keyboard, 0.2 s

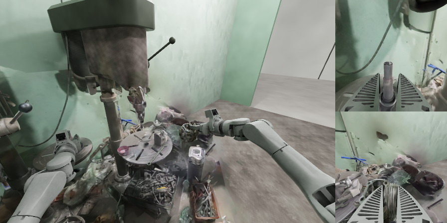R 173 440 738, -39 45 80, 91 2 42, 35. L -543 461 629, -51 21 83, 85 0 52, 49. Base. Camera 545, 1 42 91, 100 -1 0

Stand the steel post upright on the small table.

R> x35 L> r1 w1
